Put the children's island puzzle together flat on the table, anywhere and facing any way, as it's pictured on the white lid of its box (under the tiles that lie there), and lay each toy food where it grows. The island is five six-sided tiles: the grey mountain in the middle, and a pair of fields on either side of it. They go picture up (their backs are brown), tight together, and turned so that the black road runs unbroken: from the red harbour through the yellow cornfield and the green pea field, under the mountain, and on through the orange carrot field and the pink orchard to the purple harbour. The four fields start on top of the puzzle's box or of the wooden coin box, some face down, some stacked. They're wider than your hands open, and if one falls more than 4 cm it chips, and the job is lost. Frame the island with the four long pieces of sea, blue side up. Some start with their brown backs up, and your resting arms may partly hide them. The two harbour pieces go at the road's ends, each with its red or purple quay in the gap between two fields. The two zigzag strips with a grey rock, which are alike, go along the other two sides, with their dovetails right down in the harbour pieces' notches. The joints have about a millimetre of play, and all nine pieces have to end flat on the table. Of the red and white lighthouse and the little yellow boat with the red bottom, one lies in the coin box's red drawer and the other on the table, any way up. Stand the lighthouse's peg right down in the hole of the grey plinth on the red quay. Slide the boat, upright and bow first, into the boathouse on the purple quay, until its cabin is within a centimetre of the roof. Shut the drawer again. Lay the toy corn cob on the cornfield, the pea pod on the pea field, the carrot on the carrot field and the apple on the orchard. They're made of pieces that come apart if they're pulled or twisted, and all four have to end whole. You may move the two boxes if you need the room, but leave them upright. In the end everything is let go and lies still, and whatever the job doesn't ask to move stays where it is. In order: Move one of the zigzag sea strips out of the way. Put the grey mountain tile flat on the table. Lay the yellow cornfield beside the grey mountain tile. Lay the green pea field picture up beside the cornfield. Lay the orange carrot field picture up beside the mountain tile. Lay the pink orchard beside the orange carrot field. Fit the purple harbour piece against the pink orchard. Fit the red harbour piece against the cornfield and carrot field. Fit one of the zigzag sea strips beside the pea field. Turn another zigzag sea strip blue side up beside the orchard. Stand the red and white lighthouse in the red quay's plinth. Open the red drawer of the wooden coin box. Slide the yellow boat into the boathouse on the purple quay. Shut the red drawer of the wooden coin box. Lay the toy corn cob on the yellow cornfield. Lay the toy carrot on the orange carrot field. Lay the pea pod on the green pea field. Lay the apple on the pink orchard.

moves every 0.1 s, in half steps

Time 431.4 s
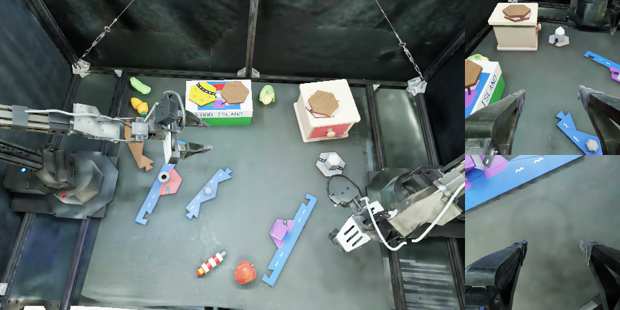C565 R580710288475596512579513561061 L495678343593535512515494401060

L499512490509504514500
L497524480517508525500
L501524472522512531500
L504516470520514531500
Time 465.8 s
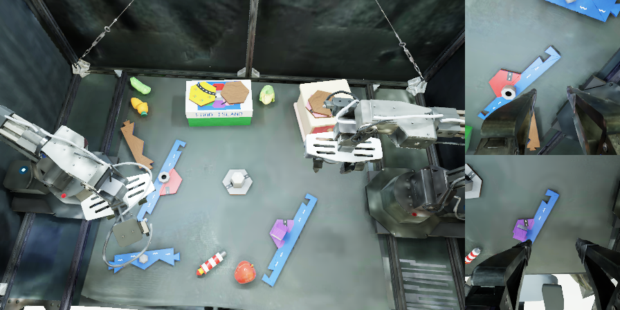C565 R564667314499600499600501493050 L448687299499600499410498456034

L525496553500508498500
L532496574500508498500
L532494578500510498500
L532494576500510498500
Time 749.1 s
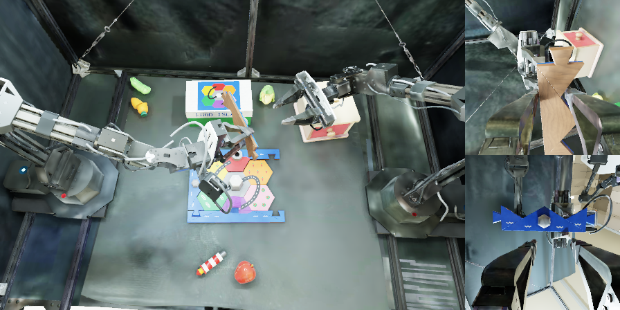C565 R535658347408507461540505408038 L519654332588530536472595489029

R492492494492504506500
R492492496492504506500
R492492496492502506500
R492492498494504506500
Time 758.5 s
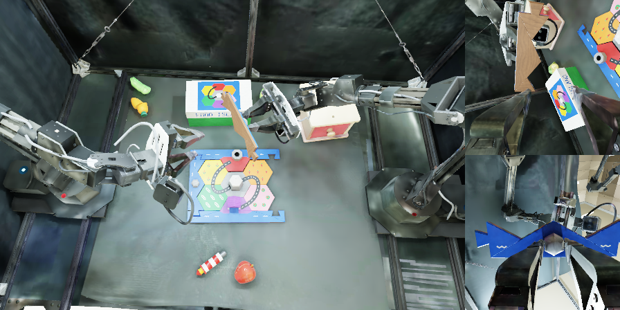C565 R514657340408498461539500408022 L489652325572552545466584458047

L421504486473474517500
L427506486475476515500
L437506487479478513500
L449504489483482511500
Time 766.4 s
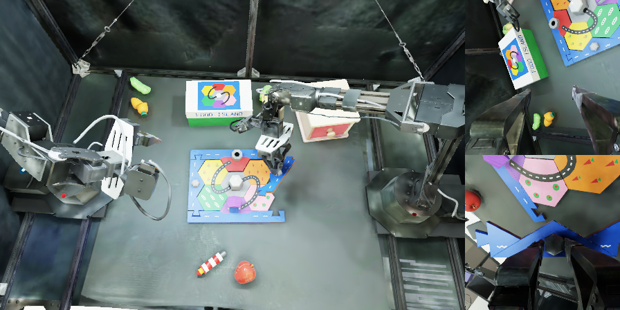C565 R540698325505586449548543576022 L467654321550575544470563428047

R514532491530468508490
R510520493522478505490
R506520498520480505490
R504524500520478505490
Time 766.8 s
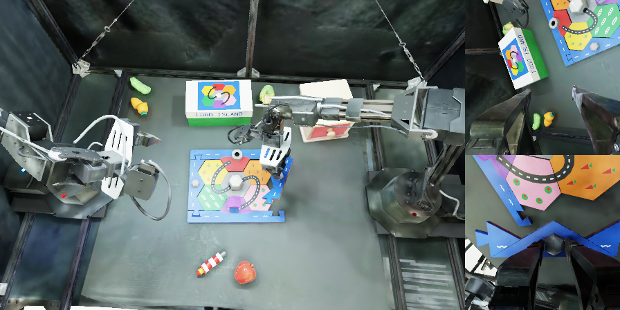C565 R541702324508592462536533587022 L467654321550575544470563428047

R504524498520476505490
R504522498518476505490
R502520500518478505490
R502518500518480505490
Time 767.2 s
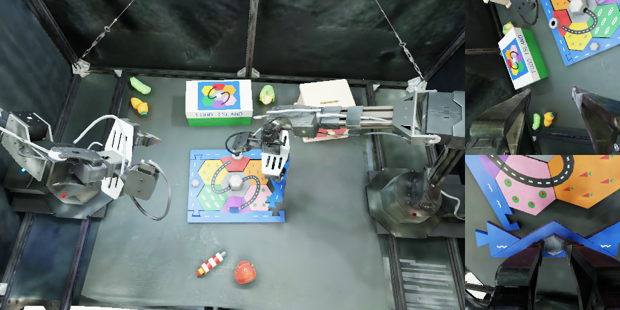C565 R541706325510596473525524594022 L467654321550575544470563428047

R502516498516482505490
R502516498514482503490
R500514500514484503490
R502514500512484503490
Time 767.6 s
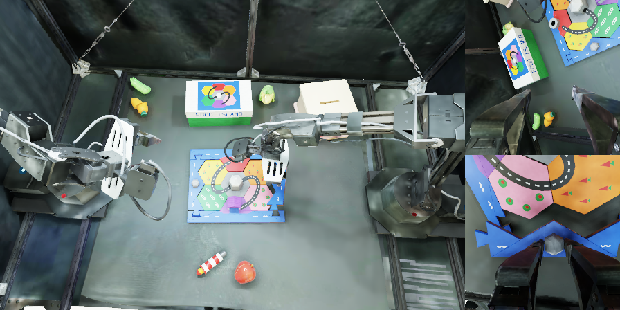C565 R541708325510598482516517597022 L467654321550575544470563428047

R500514500512486503490
R502512500510488503490
R502510498510488503490
R502508498508490502490
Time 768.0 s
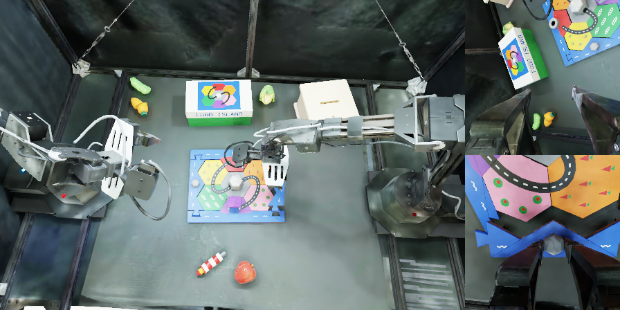C565 R541710325510599487511512599022 L467654321550575544470563428047

R502508498508490502490
R502508498508488502490
R500510500510488503490
R500510498510488503490
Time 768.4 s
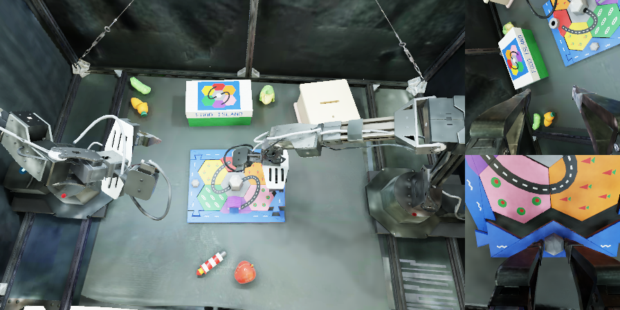C565 R541711325510599492506508600022 L467654321550575544470563428047

R500510498510488503490
R502510498510488501490
R502510498510488501490
R502510498508488502490
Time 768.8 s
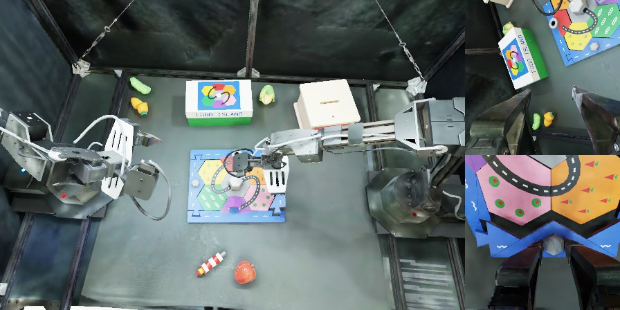C565 R541713325509600497501503600022 L467654321550575544470563428047

R500506498506492502490
R502504500
R502504500
hold
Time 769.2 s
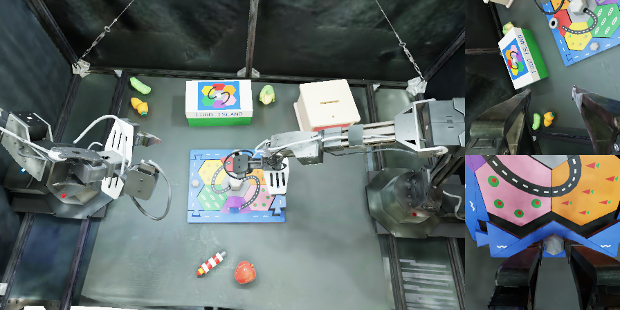C565 R541713325509600499499501600022 L467654321550575544470563428047

hold
hold
hold
hold
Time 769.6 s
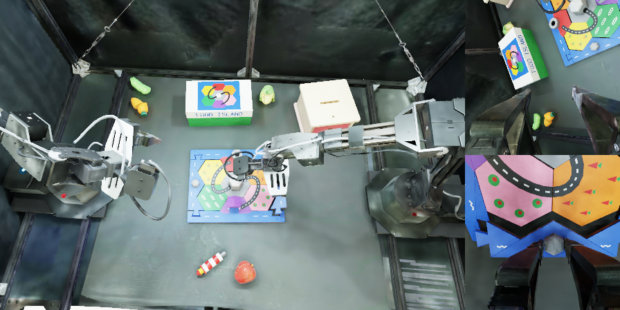C565 R541713325509600499498501600022 L467654321550575544470563428047

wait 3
R500502500
R500506500
R502508500
R502508500
R502510500
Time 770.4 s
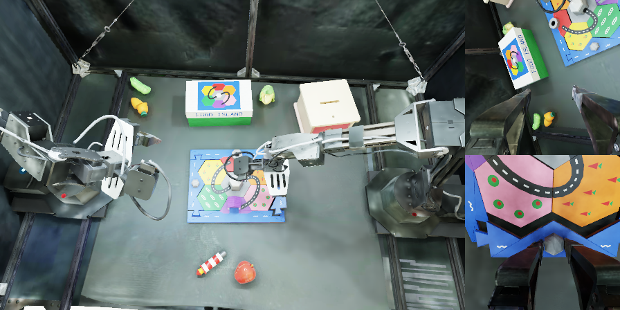C565 R541714325508600500498501600022 L467654321550575544470563428047

R502512500
R502512500
R502516500
R502516500
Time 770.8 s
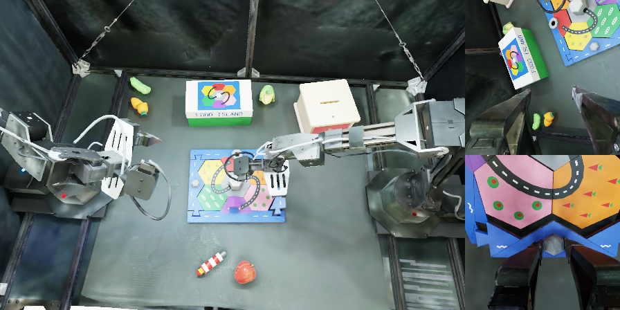C565 R541714325507600500498500600022 L467654321550575544470563428047

R504514500
R504514500
R504512500
R504512500
R504512500
